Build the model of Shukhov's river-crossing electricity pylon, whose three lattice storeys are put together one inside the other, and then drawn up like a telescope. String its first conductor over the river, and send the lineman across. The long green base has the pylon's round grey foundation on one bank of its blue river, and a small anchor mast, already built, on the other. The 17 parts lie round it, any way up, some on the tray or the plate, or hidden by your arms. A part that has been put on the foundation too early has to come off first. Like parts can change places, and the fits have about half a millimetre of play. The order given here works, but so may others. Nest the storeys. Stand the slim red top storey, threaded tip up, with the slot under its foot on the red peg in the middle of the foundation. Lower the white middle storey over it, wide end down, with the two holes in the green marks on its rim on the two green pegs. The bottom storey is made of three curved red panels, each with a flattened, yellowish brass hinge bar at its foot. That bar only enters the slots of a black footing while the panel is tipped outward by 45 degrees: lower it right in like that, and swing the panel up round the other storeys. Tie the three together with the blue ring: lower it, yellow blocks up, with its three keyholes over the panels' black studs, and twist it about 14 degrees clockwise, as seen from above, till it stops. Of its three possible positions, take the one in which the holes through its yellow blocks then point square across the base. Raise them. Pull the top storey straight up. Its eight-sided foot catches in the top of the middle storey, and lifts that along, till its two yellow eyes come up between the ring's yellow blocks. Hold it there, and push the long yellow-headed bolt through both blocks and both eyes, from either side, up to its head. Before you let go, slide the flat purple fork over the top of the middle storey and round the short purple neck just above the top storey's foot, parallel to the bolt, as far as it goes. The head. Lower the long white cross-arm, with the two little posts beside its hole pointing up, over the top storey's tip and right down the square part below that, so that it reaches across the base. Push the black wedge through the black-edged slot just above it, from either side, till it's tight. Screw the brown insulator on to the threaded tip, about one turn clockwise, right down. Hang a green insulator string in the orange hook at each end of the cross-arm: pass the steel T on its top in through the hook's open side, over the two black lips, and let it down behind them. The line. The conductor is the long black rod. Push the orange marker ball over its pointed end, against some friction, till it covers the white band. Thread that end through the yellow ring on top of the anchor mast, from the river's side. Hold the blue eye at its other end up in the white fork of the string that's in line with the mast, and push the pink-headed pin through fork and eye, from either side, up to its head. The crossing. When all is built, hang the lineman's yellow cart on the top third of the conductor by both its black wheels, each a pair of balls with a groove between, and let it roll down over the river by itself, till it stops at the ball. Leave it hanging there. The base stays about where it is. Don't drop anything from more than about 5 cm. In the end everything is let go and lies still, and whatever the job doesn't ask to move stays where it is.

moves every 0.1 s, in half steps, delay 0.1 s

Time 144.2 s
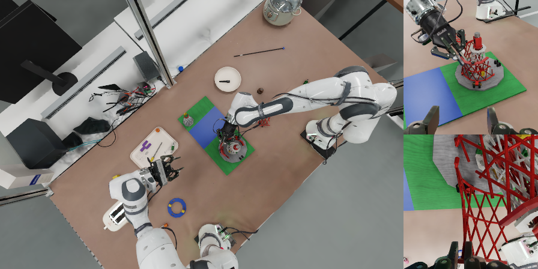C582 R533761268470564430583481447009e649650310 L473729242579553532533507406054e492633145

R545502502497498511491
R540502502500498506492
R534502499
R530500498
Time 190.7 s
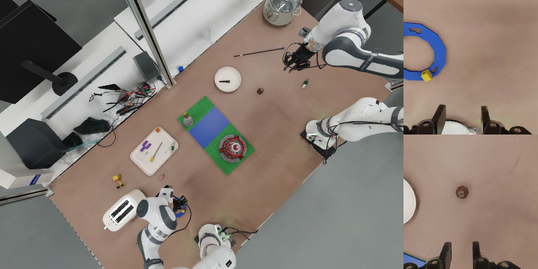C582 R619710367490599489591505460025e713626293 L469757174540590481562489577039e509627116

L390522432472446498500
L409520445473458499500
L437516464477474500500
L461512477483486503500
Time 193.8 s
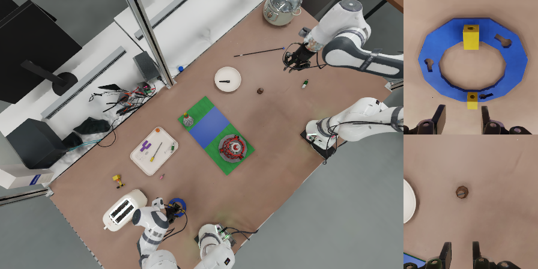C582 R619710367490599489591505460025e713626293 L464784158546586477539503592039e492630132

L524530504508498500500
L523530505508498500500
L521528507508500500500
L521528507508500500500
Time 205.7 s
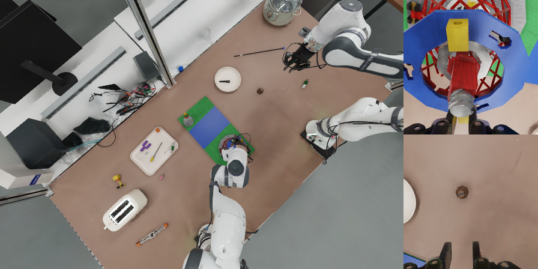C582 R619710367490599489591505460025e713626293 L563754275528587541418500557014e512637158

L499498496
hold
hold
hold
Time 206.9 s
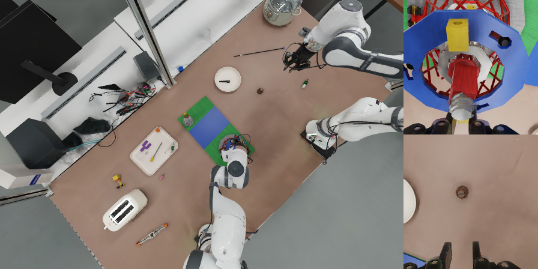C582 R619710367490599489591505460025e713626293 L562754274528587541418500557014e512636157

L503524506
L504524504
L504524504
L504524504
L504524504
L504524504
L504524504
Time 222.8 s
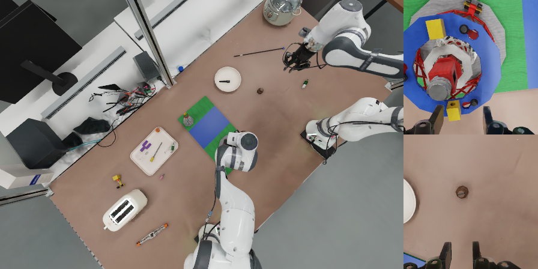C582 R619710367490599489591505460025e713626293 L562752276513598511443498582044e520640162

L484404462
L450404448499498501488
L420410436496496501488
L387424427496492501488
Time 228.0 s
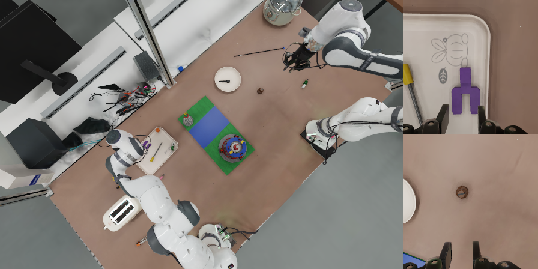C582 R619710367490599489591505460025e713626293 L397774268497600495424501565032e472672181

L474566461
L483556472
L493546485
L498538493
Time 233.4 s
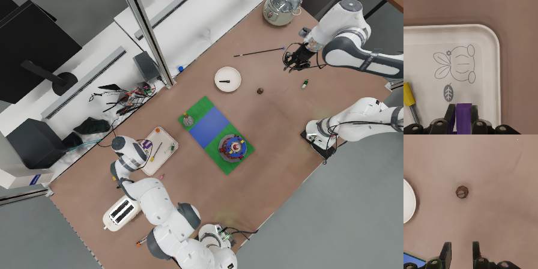C582 R619710367490599489591505460025e713626293 L402777262494600495431500573017e477664178

L680470427500548497490
L688478421501550496490
L690492419503552497490
L687504419504552499490
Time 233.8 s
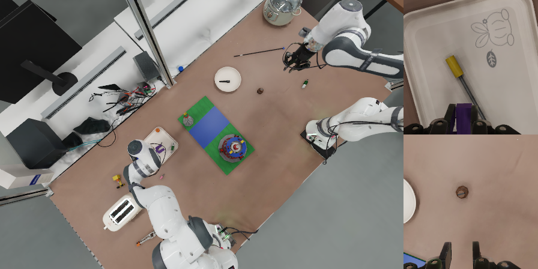C582 R619710367490599489591505460025e713626293 L426774254494600495449501586017e486650170

L683520421504552499490
L680532424504552499490
L662544431504548499490
L641552438504542499490
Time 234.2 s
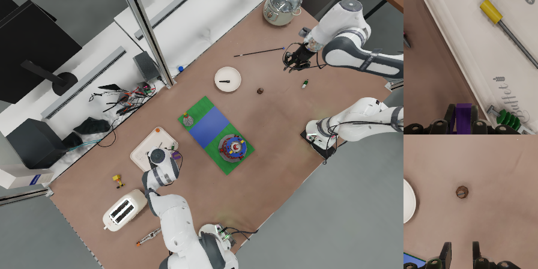C582 R619710367490599489591505460025e713626293 L452780246494600496471502596017e494642163

L595556453504530499490
L556558468503520500490
L525536483504512501490
L508522494504508501490
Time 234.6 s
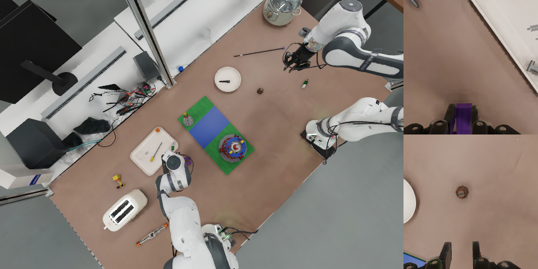C582 R619710367490599489591505460025e713626293 L464788240495600497481502598017e496641162

L504510501504508501490
L503504503503506500490
L503504503503506500490
L503504503503506500490
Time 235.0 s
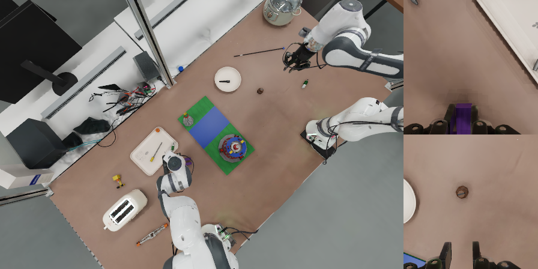C582 R619710367490599489591505460025e713626293 L464789240494600497482502598017e496641163

L504504501
L503504500
L501504499
hold
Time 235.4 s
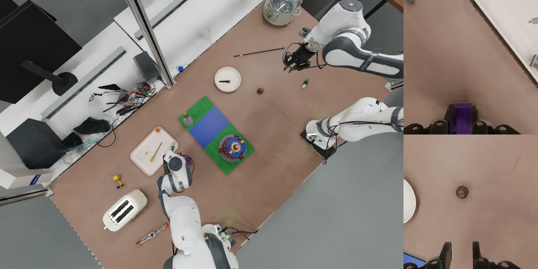C582 R619710367490599489591505460025e713626293 L464790240494600499485501599017e496641163

hold
hold
hold
hold
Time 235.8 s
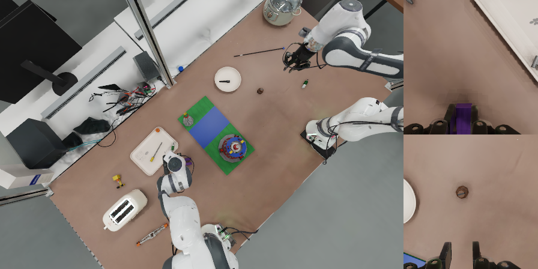C582 R619710367490599489591505460025e713626293 L464790240494600499485500599017e496641163

hold
L501504501
L500510500
L500510500
L500516500
L500518500
L501514501
L501508501
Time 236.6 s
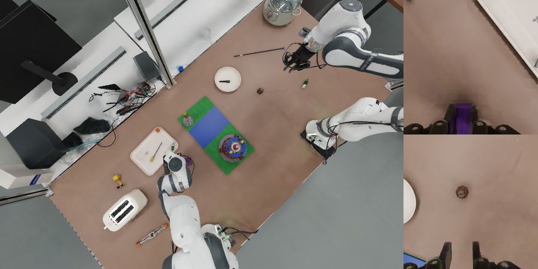C582 R619710367490599489591505460025e713626293 L464792240494600499485500599017e496642164

hold
hold
hold
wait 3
L499498501500500500534
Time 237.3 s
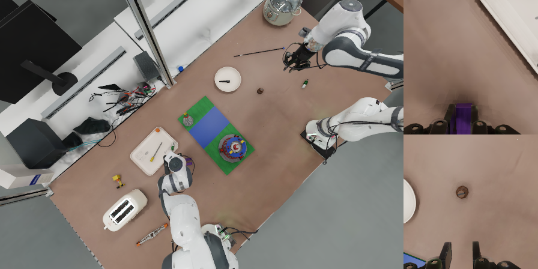C582 R619710367490599489591505460025e713626293 L464793240494600499485501599017e495642164

L501498501500500500534
L501498501500500500534
L501498501500500500526
L503478500500500500514
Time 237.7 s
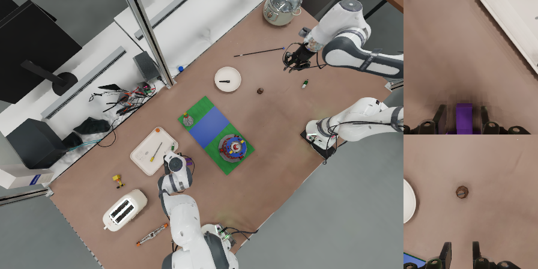C582 R619710367490599489591505460025e713626293 L464793240494600499485501599049e495642164

L504460501
L506440500
L507426496
L504406490497506500500
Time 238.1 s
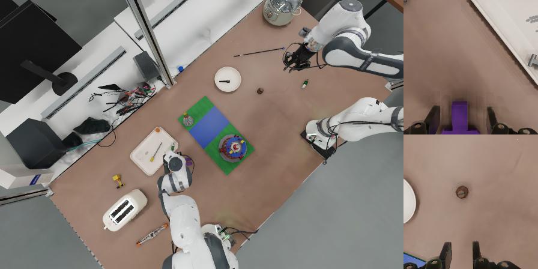C582 R619710367490599489591505460025e713626293 L464789241494600500485499599052e496641162

L501392487499512501500
L479410482504534504500
L456434477507556507500
L440460467509568508500
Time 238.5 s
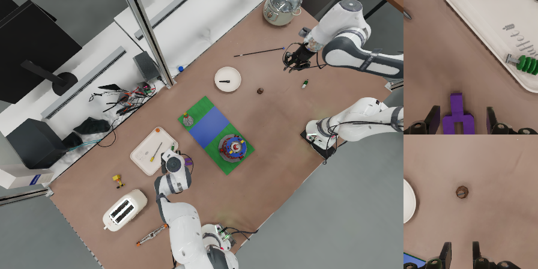C582 R619710367490599489591505460025e713626293 L461776243492600504498496600052e497636155

L433478463510572510500
L437486467511570508500
L447486471511568508500
L457482478513564507500
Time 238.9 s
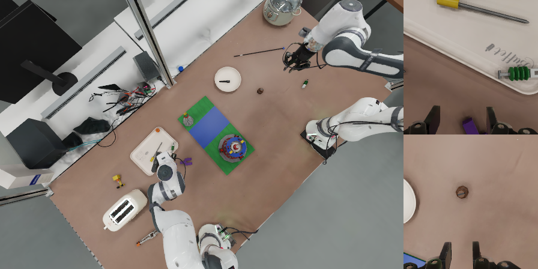C582 R619710367490599489591505460025e713626293 L450774240489599511531493595052e495635151

L462480479513560504500
L464480482513558504500
L463480481511556505500
L463480481511554505500
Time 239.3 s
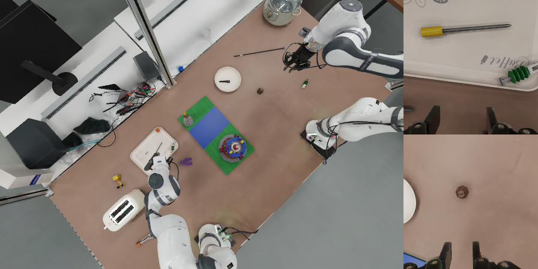C582 R619710367490599489591505460025e713626293 L441772239491597521562489577052e492635149

L464480482511554505500
L463480484511552505500
L462480488513552507500
L459478491514554505500
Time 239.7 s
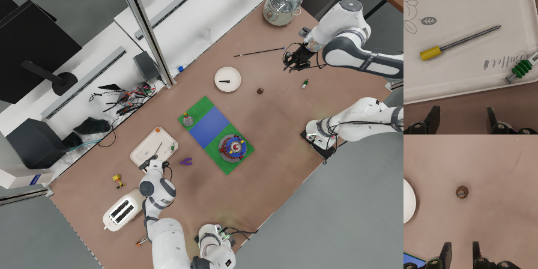C582 R619710367490599489591505460025e713626293 L434771236494596527582489557052e489635147

L457478495514556505500
L455480495513558504500
L455482498511558503500
L452484501511562503500
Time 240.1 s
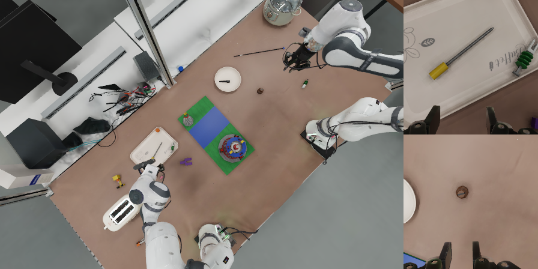C582 R619710367490599489591505460025e713626293 L426769234498594533594491533052e487635145

L449488504514564503500
L445492505514570503500
L441494507517572503500
L438494509517574503500
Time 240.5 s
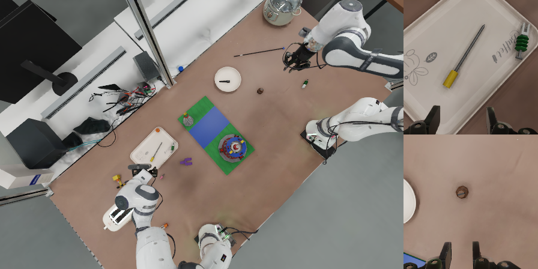C582 R619710367490599489591505460025e713626293 L416766231506593537600495494052e481636143

L435494512518576501500
L445494516517566500500
L454496516514556500500
L472500517510536498500
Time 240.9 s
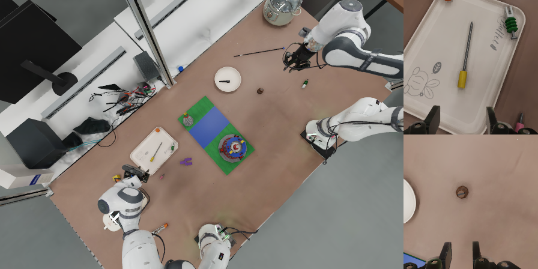C582 R619710367490599489591505460025e713626293 L407764230517590540592500461052e474639143

L490504516506522497500
L503504514503512497500
L509504511501508496500
L509502508501506496500
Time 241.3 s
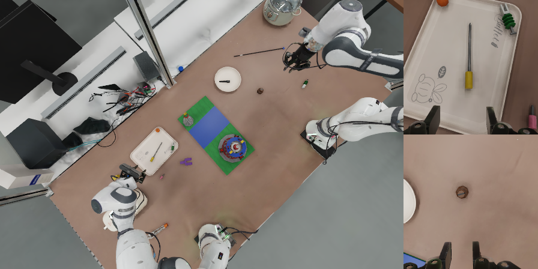C582 R619710367490599489591505460025e713626293 L404764232519590540589501455052e471641143

L507502507501506496500
L504502504
L501502504
hold
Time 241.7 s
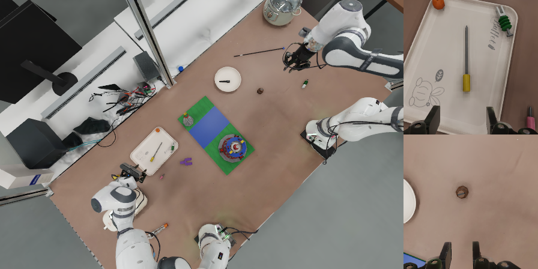C582 R619710367490599489591505460025e713626293 L405764232521589540588500452052e470642143

hold
hold
hold
hold
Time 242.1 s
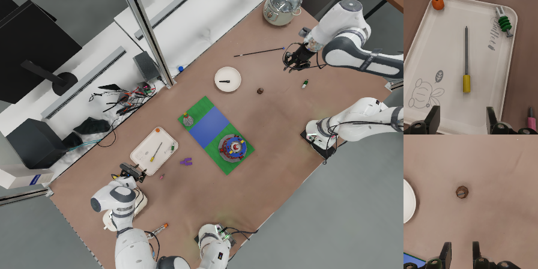C582 R619710367490599489591505460025e713626293 L405764233522589540588500452052e469643144

hold
L507522510
L512542520
L516568532
L515586542
L508570538
L506568540
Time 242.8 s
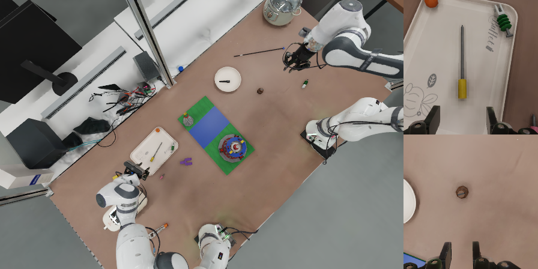C582 R619710367490599489591505460025e713626293 L409774236524589540587498451052e466646146

L503560540
L502552535
L503548534
L502544530
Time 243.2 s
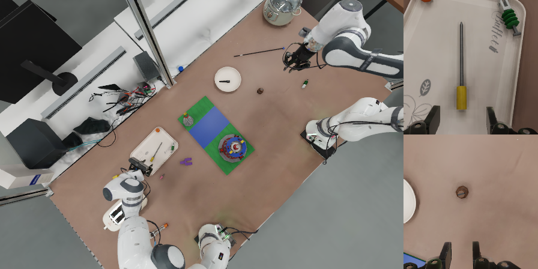C582 R619710367490599489591505460025e713626293 L410782240524589540587498451052e462651150

L502538527
L500530523501496504500
L499526518501496504500
L499522516501496504500
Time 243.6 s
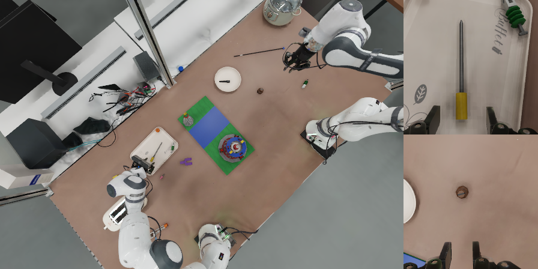C582 R619710367490599489591505460025e713626293 L411786243524589540587498451052e460653152

L499522516
L497516514
L497518514
L497520514
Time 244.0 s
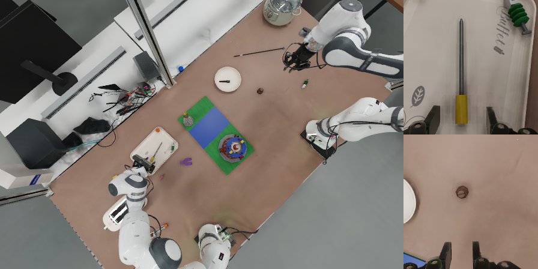C582 R619710367490599489591505460025e713626293 L412788244524589540587498451052e459655153

L499518513
L497514511
L499510510
L497506509
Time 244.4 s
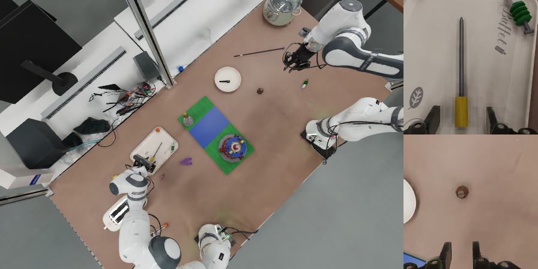C582 R619710367490599489591505460025e713626293 L412790244524588540587498451052e459656153

L496506507
L496504507
L499504507
L500504503
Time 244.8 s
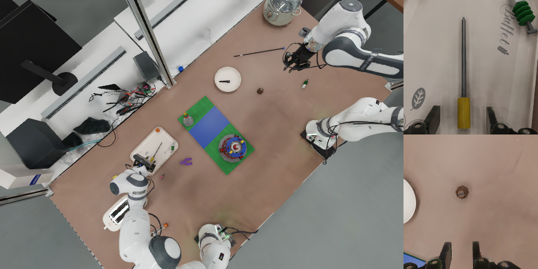C582 R619710367490599489591505460025e713626293 L412790245522589540588500452052e459656154

hold
hold
L500500494
L501500496
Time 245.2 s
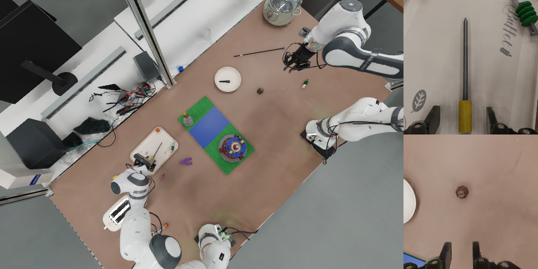C582 R619710367490599489591505460025e713626293 L411791246522589541588500453052e459656154

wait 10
L499496499
hold
hold
hold
L500496500500500500460
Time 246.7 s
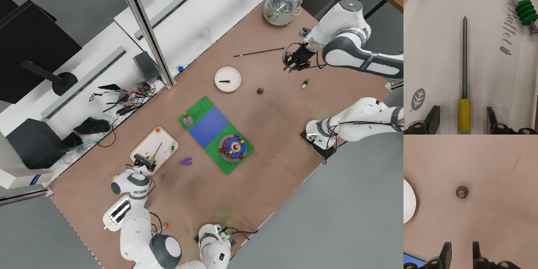C582 R619710367490599489591505460025e713626293 L412791245522589541588500453052e459656154

L500496500500500500460
L500496500500500500460
L501498499500500500463
L501498499500500500478
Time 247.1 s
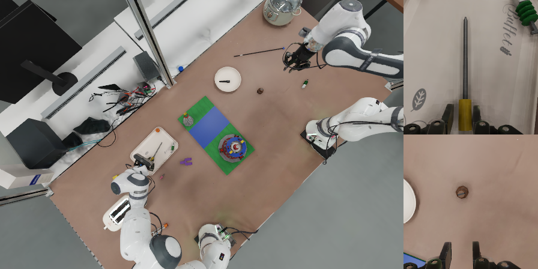C582 R619710367490599489591505460025e713626293 L411791246522589541588500453014e459656154

L501500499500500500485
L501500499500500500485
L501500499500500500485
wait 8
R493504485504484499531 L500474500
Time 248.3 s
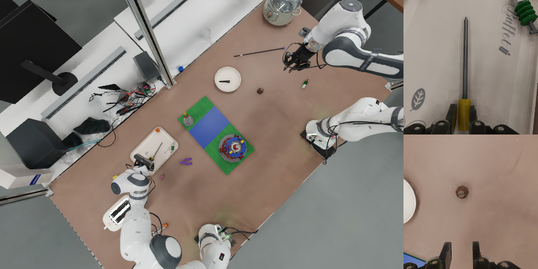C582 R619710367490599489591505460025e714626293 L412791245522589541588500453014e459656154

R485508469508468497531 L500448500
R471516444515440493530 L520428497497502494490
R461522426518420490517 L541416492494502492490
R453526413520406488505 L578428483488504483490
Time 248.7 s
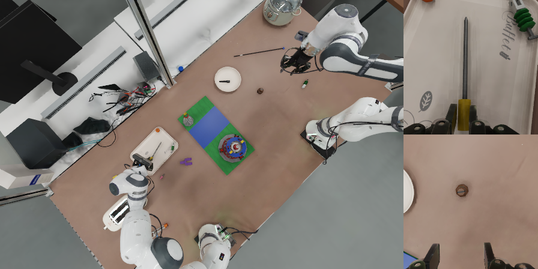C582 R616712360495600493598504480056e714626292 L412783246522588541588501452014e462652153

R451528410521398487500 L604444476484506479490
R452528412521394487500 L635458470478510473490
R452528414520394486500 L655466467474514472490
R453528416517392486500 L664466464473514471490
